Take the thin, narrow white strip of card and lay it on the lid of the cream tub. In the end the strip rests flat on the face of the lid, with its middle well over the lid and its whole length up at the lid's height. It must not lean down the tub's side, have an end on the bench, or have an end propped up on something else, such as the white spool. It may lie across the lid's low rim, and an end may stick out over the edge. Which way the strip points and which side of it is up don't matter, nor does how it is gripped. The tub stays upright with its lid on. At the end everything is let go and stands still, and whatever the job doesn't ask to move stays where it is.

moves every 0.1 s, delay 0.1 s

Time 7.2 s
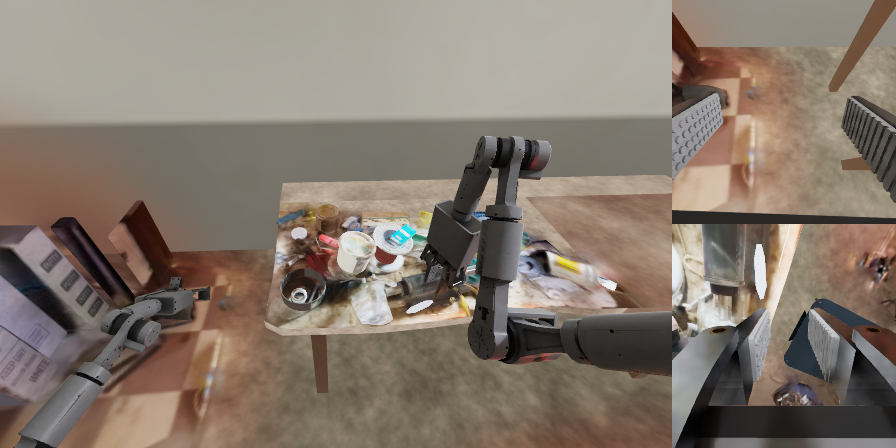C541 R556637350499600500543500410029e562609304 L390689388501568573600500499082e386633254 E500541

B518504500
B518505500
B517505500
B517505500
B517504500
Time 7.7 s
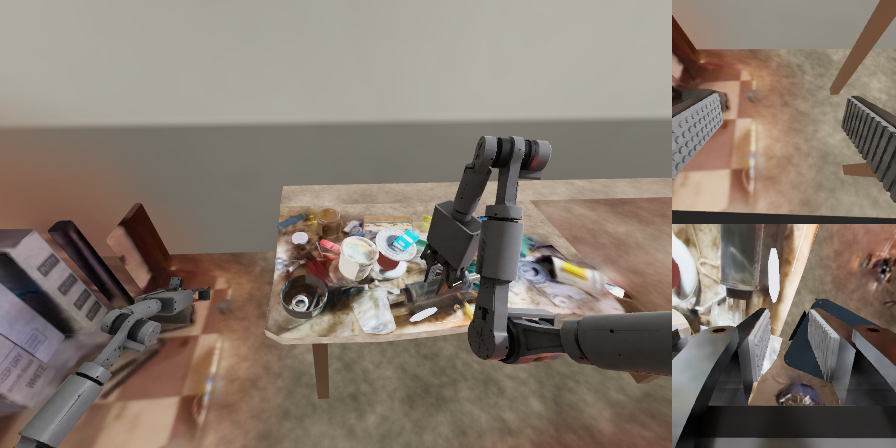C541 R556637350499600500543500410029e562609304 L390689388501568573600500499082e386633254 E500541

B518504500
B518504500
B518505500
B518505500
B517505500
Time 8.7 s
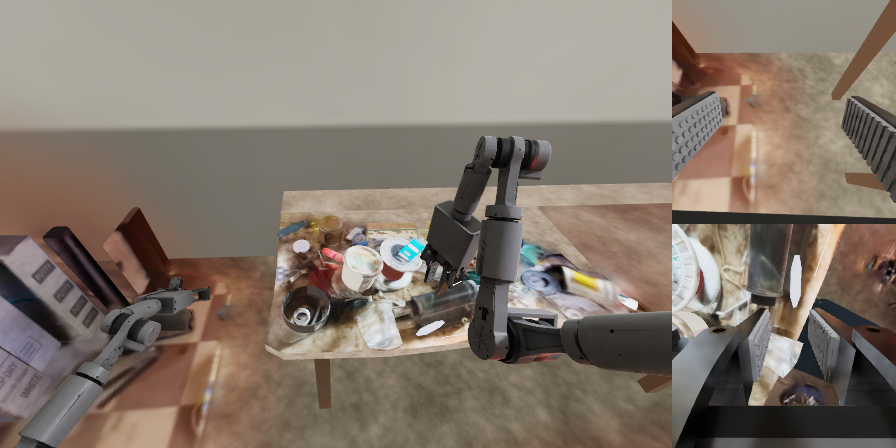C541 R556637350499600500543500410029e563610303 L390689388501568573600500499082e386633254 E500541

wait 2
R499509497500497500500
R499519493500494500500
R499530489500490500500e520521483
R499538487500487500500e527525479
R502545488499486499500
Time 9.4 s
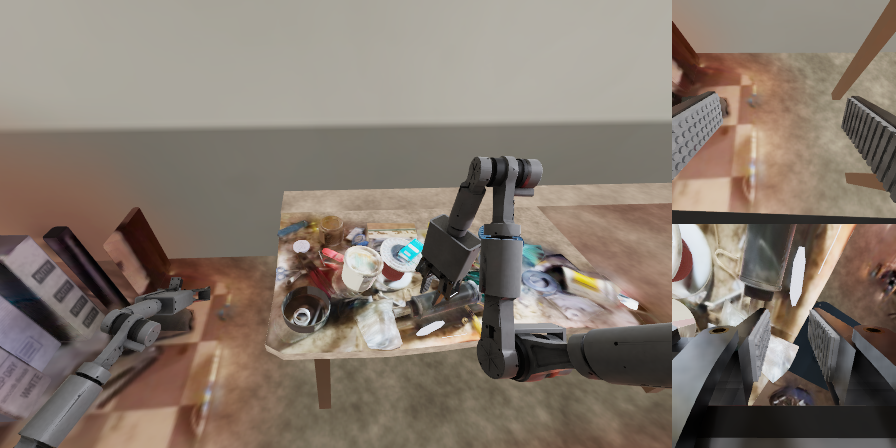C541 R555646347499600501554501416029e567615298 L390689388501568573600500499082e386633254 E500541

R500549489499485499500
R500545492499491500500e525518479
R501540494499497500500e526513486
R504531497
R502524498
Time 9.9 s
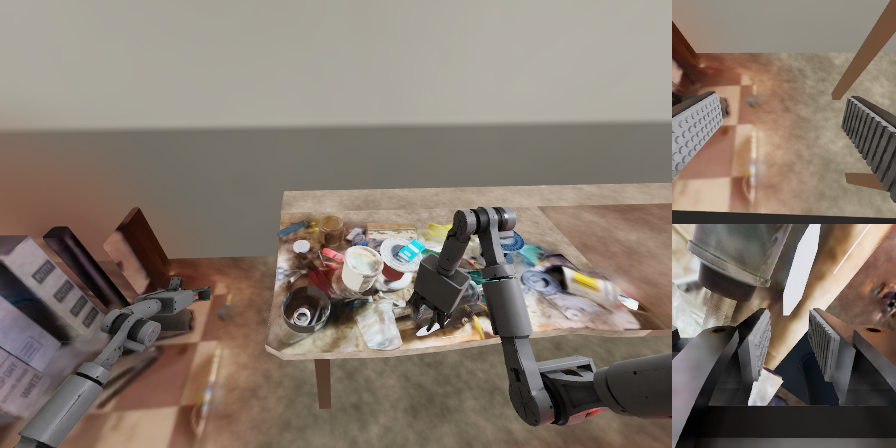C541 R555669344499600500567501426029e578625287 L390689388501568573600500499082e386633254 E500541

R500517499e517503499
R500511498e522502504
R504505500
R502501500
hold
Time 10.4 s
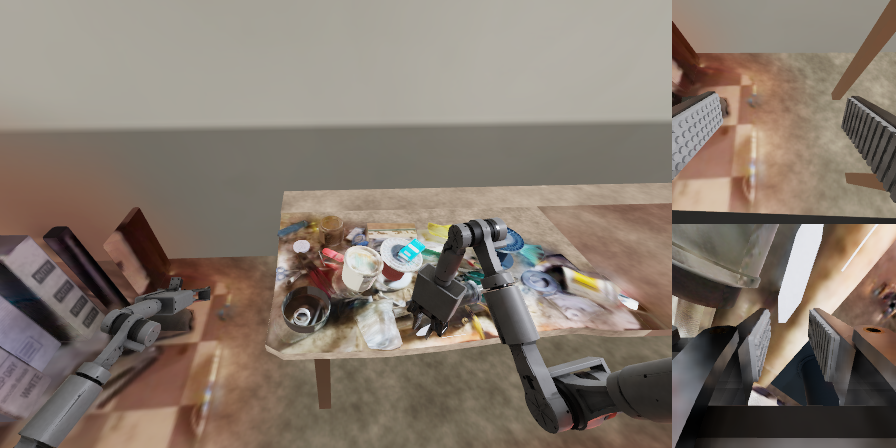C541 R555676344499600500567500426029e585626286 L390689388501568573600500499082e386633254 E500541

hold
R500502501
R501503501
R501504500e515499505
R501504501e519499507
R504503501
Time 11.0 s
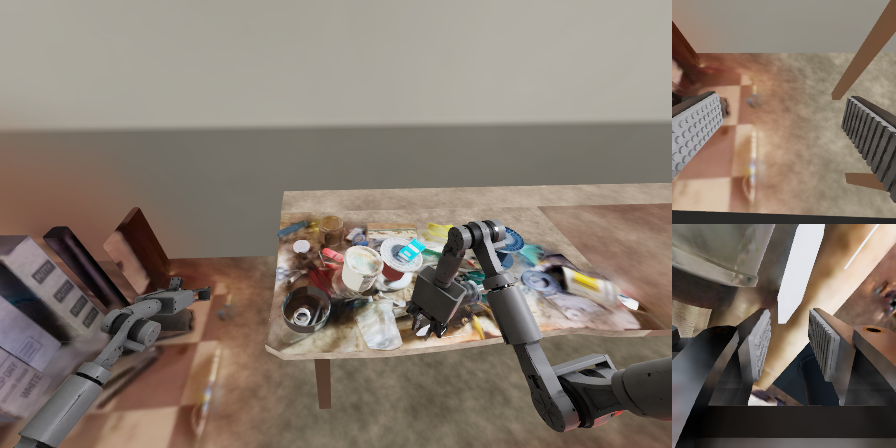C541 R555677344499600500567500426029e587626287 L390689388501568573600500499082e386633254 E500541

R502503501
R501504500
R501504500e513498505
R501504500e515498506
R503503501
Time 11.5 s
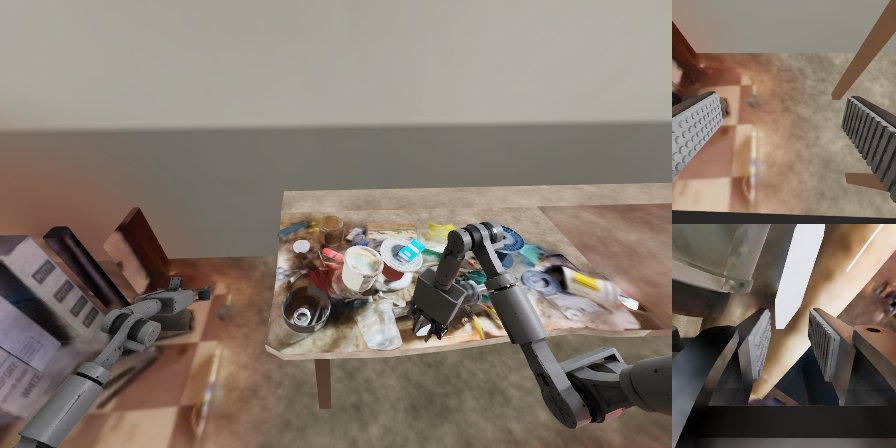C541 R556680344499600500567500426029e592626288 L390689388501568573600500499082e386633254 E500541

R501503501
R500504500
R500504500e509498503
Re510498505
R502503500
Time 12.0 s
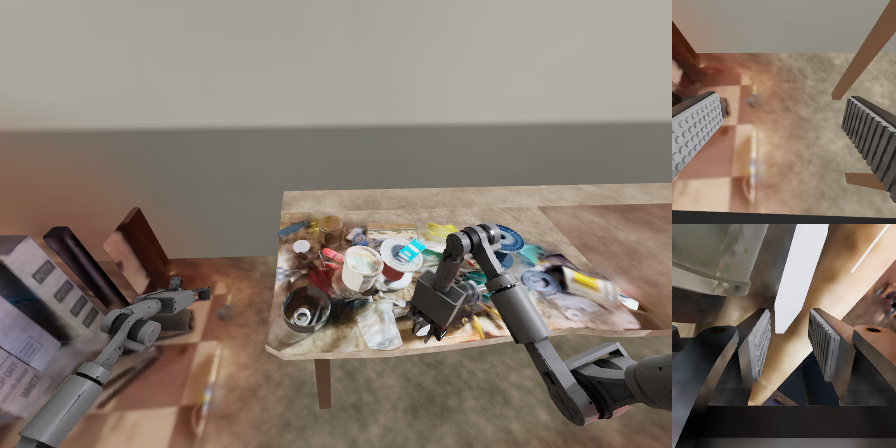C541 R556681344499600500567500426029e595626289 L390689388501568573600500499082e386633254 E500541

R500503500
R500502500
R500500500
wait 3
R500501500
R500502500
R500501500500500500486
R500501500500500500485
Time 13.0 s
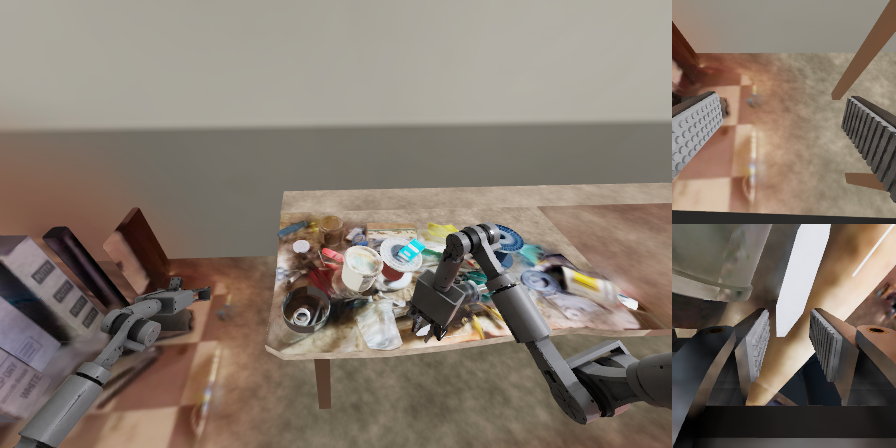C541 R556681344499600500567501426029e596625289 L390689388501568573600500499082e386633254 E500541

R500501499500499500489
R500501498
hold
hold
hold
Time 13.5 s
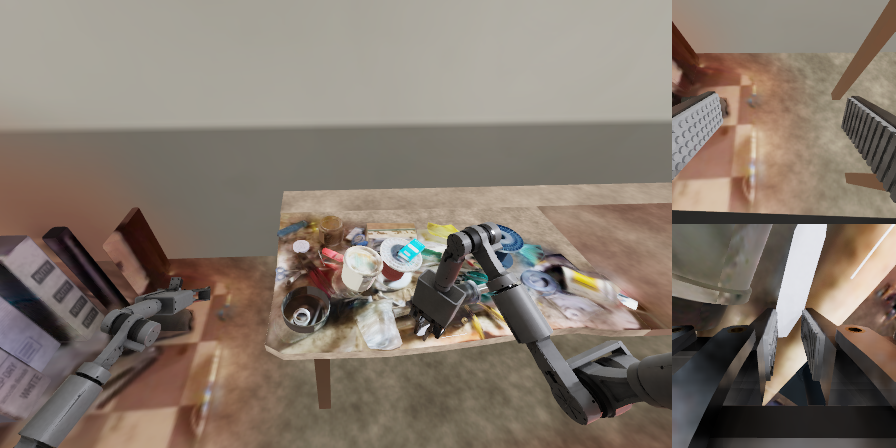C541 R556681345499600501567501426018e596625289 L390689388501568573600500499082e386633254 E500541

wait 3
R500493500
R500486500
R500474500
R500463501
R499453503
R498445504e496481532
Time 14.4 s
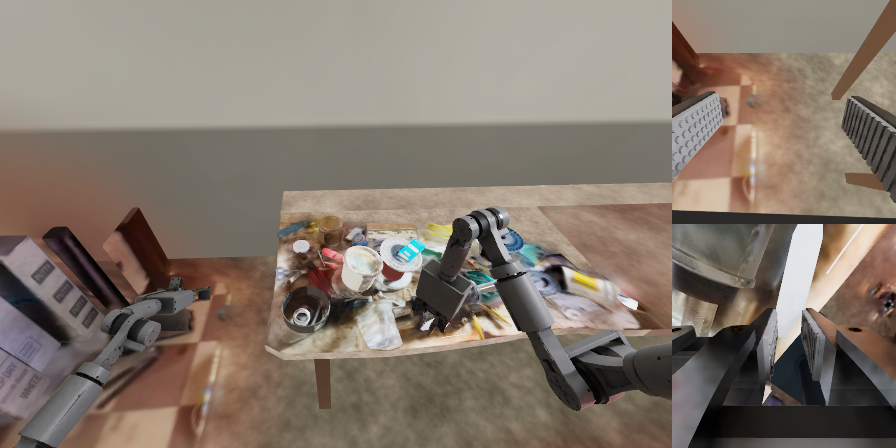C541 R556668343499600499568500427018e595622295 L390689388501568573600500499082e386633254 E500541

R487449514e489475537
R478455524501500502500
R468470532501500504500
R461485538502500505500
R459493538501500505500
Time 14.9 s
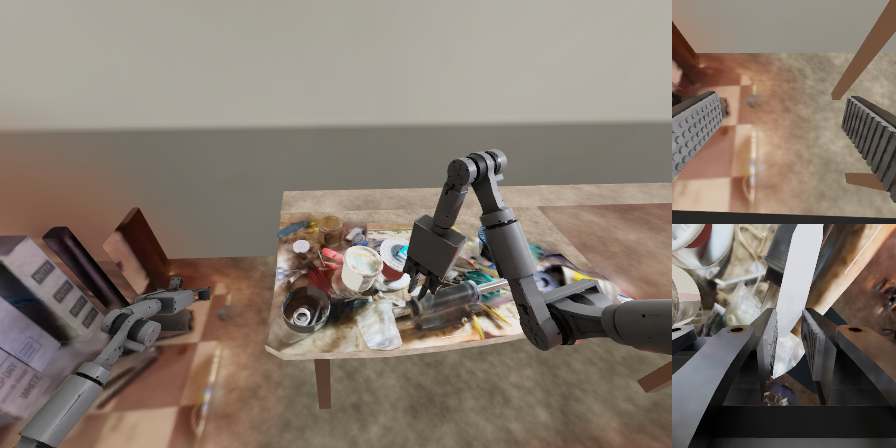C541 R546647354495600500567504426018e586610311 L390689388501568573600500499082e386633254 E500541

R459497538501500505500
R458498538501500505500
R458499538501500505500
R463503532500499504500e484473516
R469507527500499504500e489475515
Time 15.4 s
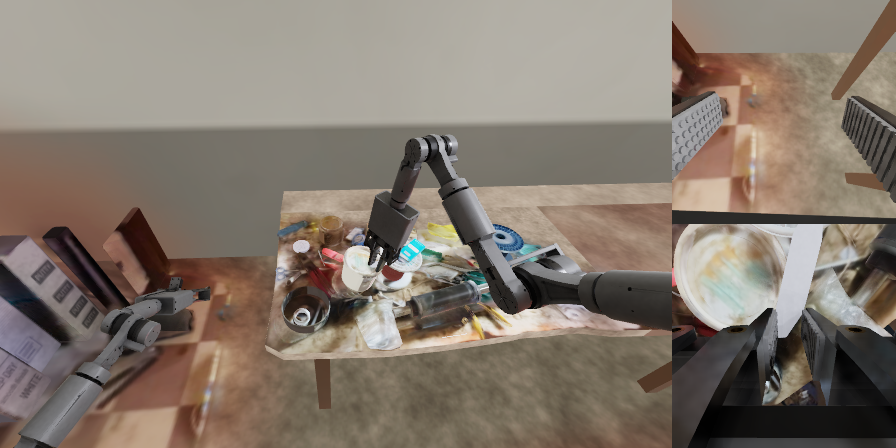C541 R523647375486599502567511426018e573598319 L390689388501568573600500499082e386633254 E500541

R478510522
R484511515
R489509509
R493508505
R497504502e504498502
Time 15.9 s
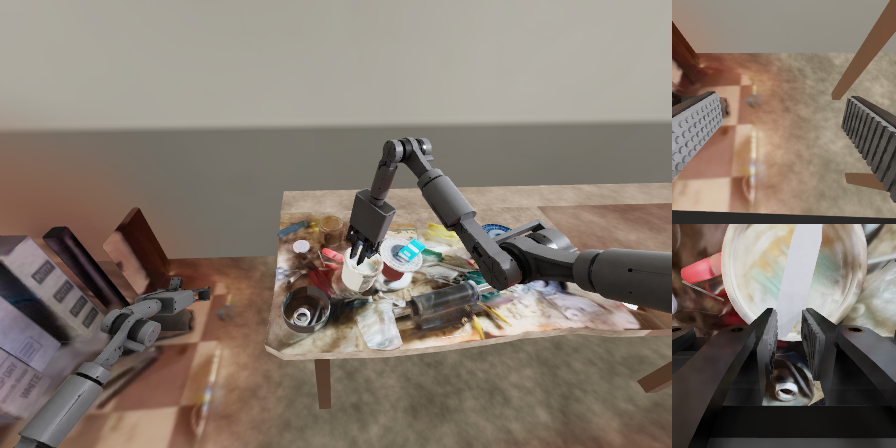C541 R514652384483599503567513427018e568589324 L390689388501568573600500499082e386633254 E500541

Re506500502
R502500501
hold
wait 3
R500502500500501501500
R500503500
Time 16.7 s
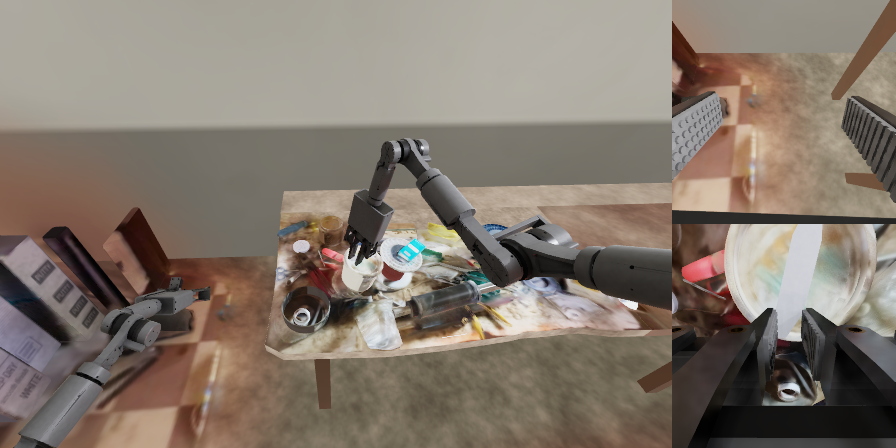C541 R513652385483598503566514427018e568588324 L390689388501568573600500499082e386633254 E500541

R500504500
R500504500501500501500
R500503500e508502501
R500504500e507498503
R502505500
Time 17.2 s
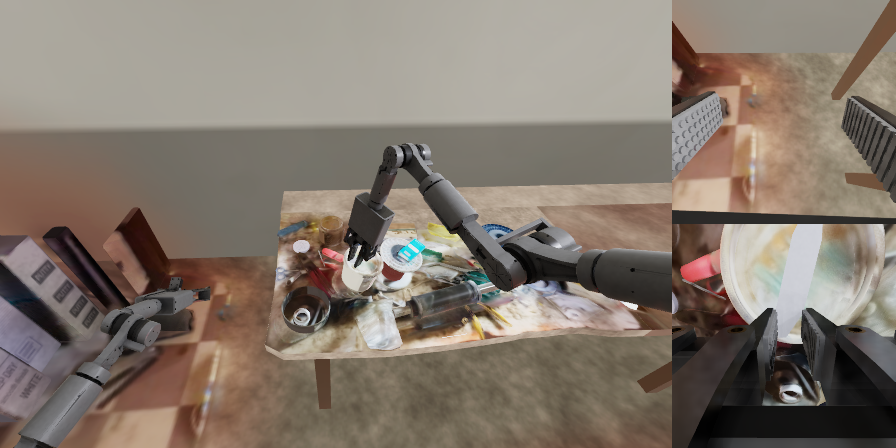C541 R513654385481598503566515426018e570590324 L390689388501568573600500499082e386633254 E500541

R501503500
R500504500
R500504500
R500503499
R500503500
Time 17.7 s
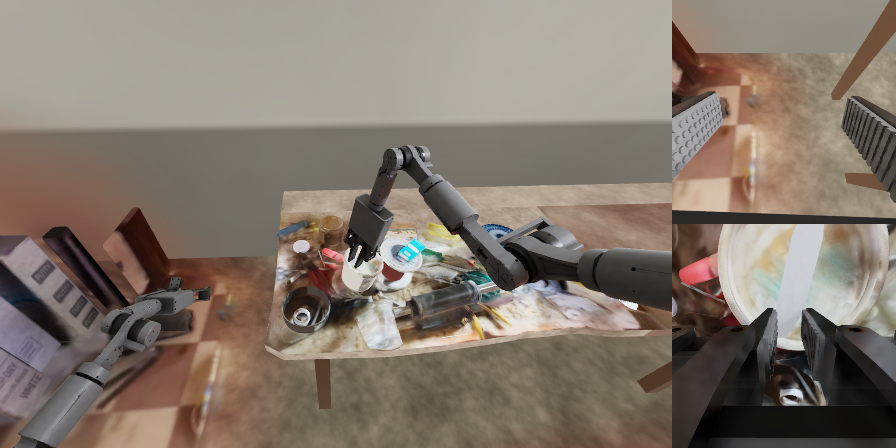C541 R513656385481598504565516426018e571590324 L390689388501568573600500499082e386633254 E500541

R500504500e505497504
R500500500
R500500500
R498500499
R500499499
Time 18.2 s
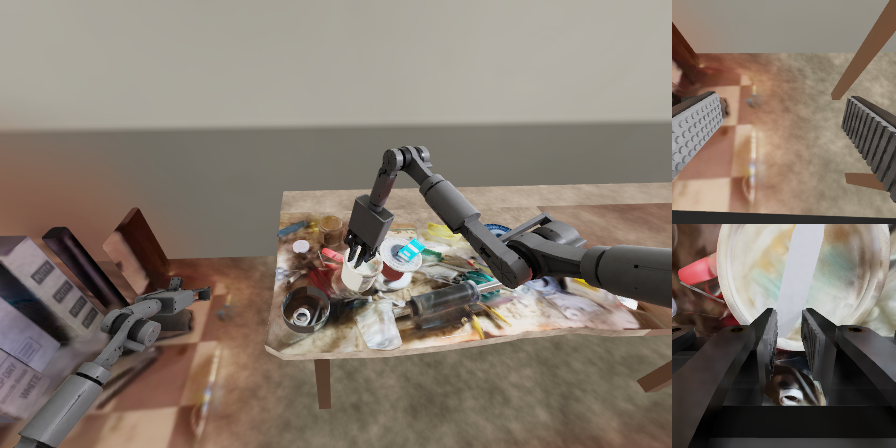C541 R513656385481598504566516426018e572589325 L390689388501568573600500499082e386633254 E500541

R501499499
hold
hold
hold
R499500500500500501512
R500500500500500501512
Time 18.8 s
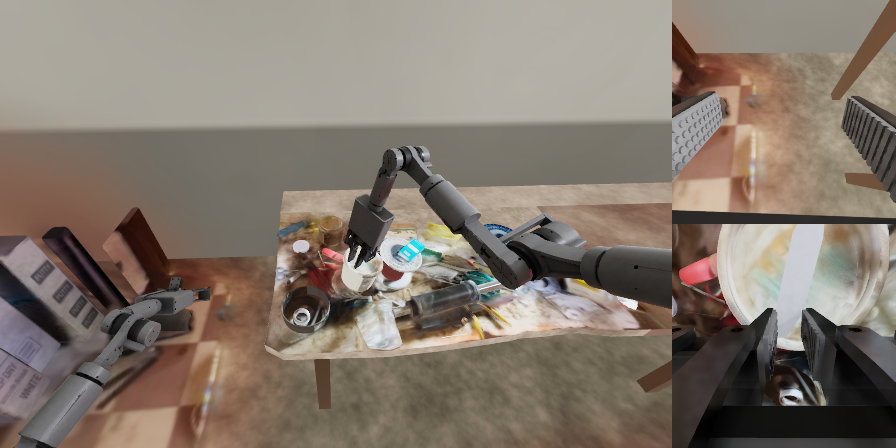C541 R513656385481598504565516426019e572589325 L390689388501568573600500499082e386633254 E500541

R500500500500500500510
hold
hold
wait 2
R501495500500500500507
R502490500500500500507
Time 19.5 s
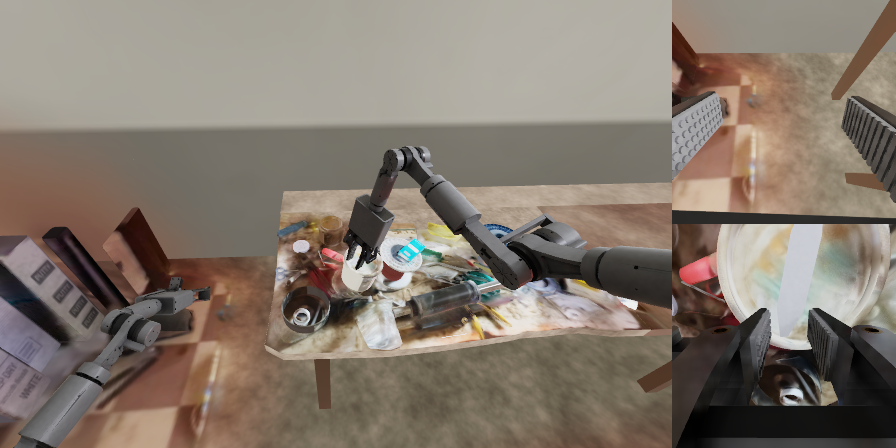C541 R513655385480598504565516426029e573589325 L390689388501568573600500499082e386633254 E500541

R503480500500500500512
R505471499500500500510
R506468500500500500510
R506468501500500500506
R504475501
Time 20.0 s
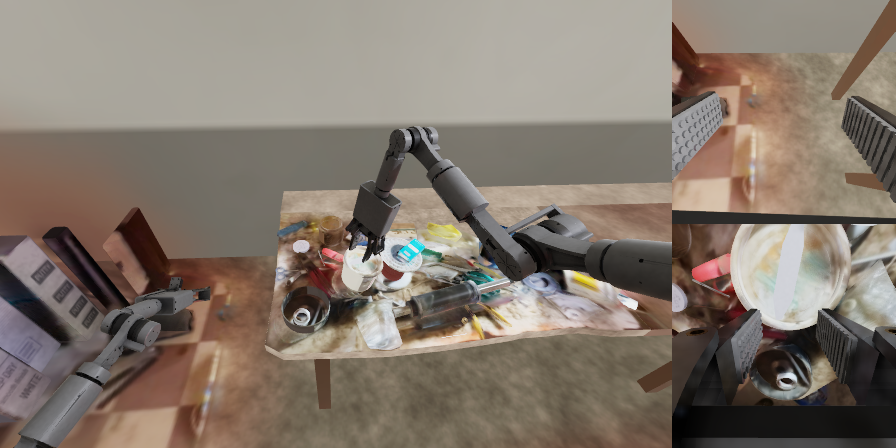C541 R516643383481598503566515426042e574586327 L390689388501568573600500499082e386633254 E500541

R503482501
R501491501
R500498501
hold
hold
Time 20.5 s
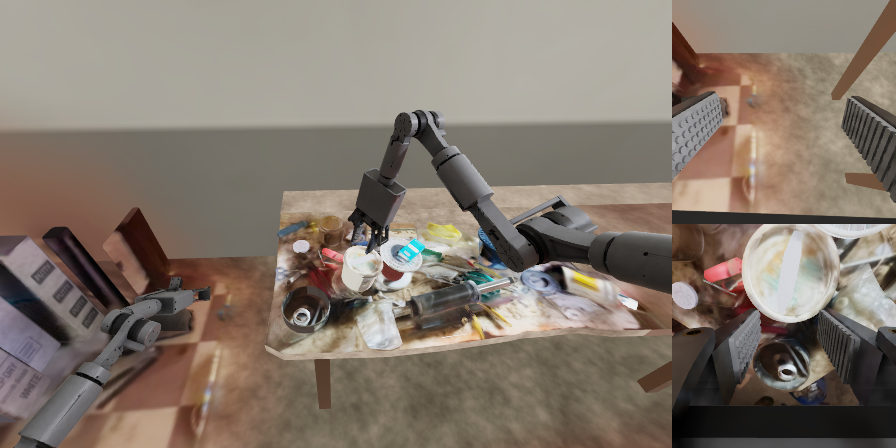C541 R517637384481598503566515426043e575584329 L390689388501568573600500499082e386633254 E500541

hold
hold
hold
hold
hold
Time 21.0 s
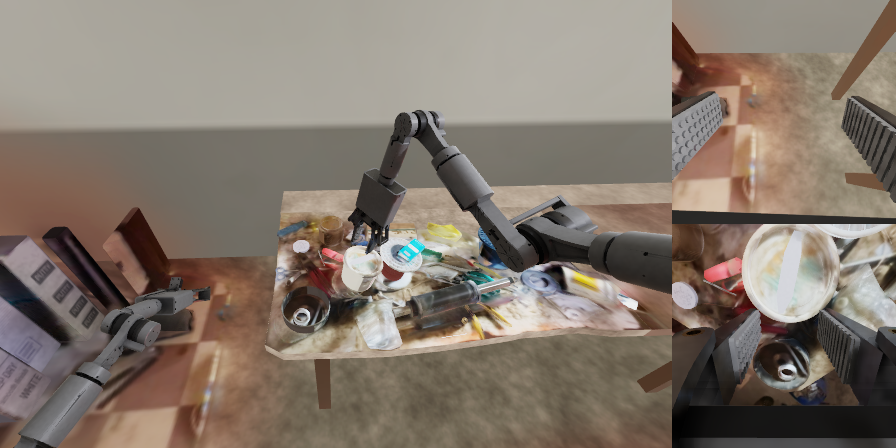C541 R517637384481598503566515426043e575584329 L390689388501568573600500499082e386633254 E500541

hold
hold
hold
hold
hold
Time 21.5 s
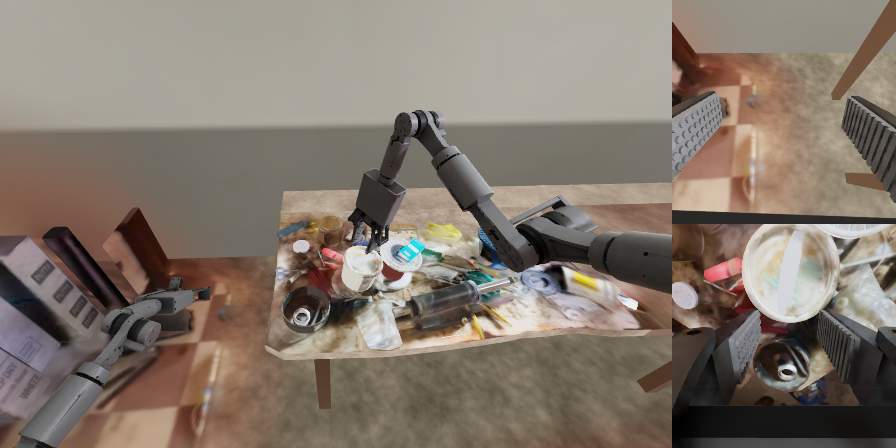C541 R517637384481598503566515426043e575584329 L390689388501568573600500499082e386633254 E500541

done
